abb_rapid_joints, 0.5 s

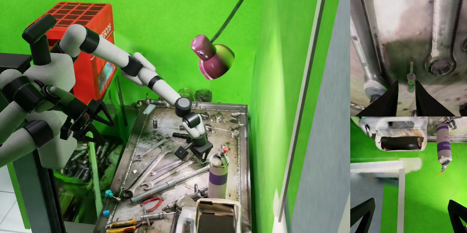R joints 46 72 122 -142 14 -67 -77, 278 -247 401, 77 1 -64, 0 100 1, 89. L joints -46 26 -57 -73 -50 -8 -69, 536 134 35, 15 13 -98, -68 73 -1, 21. Camera 628 -1183 1077, -13 83 -54, 99 15 0
T_ROB_R: MoveAbsJ [45.7,71.8,122.0,-142.2,13.6,-67.2,-77.0], vmax, fine, tool0;
T_ROB_R: g_MoveTo 89.0;
T_ROB_L: MoveAbsJ [-46.0,26.1,-57.0,-72.9,-49.7,-7.9,-69.3], vmax, fine, tool0;
T_ROB_L: g_MoveTo 20.7;

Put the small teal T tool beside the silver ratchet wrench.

T_ROB_L: MoveAbsJ [-46.8,54.9,-52.2,-89.9,-14.5,-14.8,-71.8], vmax, fine, tool0;
T_ROB_L: g_MoveTo 21.7;
